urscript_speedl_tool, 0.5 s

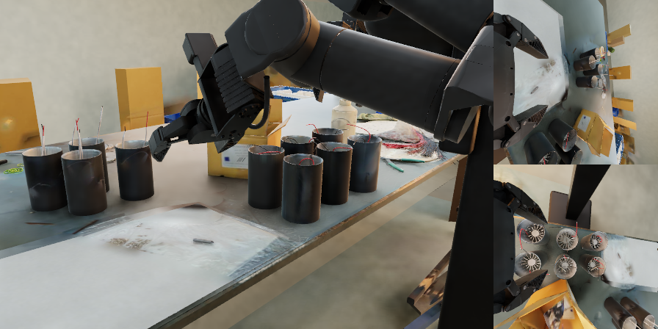R 232 194 1054, -20 94 -26, -78 0 62, 108. L -110 211 702, -40 62 67, 86 1 51, 108. Camera 415, 0 31 95, 100 0 0

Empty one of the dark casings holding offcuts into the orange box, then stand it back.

speedl(in_tool([0.012, 0.001, 0.010, -0.03, 0.00, 0.02]), a=5) # right
rq_move(0) # right
speedl(in_tool([0.000, 0.000, 0.000, 0.00, 0.00, 0.00]), a=5) # left
rq_move(0) # left
